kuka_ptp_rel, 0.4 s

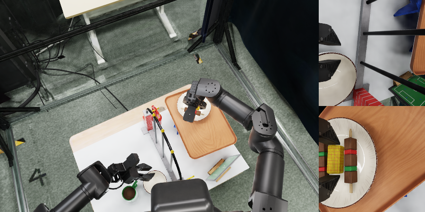R joints -79 -30 92 -61 28 -24 73, 594 -186 137, 21 -17 -96, 45 89 -5, 62. L joints -6 59 -39 -125 30 41 -27, 289 82 59, 12 -64 -76, -93 -34 14, 29. Camera 17 39 1359, 44 -3 -90, -11 -99 -2

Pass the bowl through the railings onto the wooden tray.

R: PTP_REL {A1 -1.16, A2 -1.53, A3 -0.86, A4 -3.92, A5 -1.32, A6 1.34, A7 3.01}
R: GRIP(70.8)
L: PTP_REL {A1 -0.11, A2 -0.22, A3 -0.19, A4 0.26, A5 -0.10, A6 -0.04, A7 -0.02}
L: GRIP(0.0)
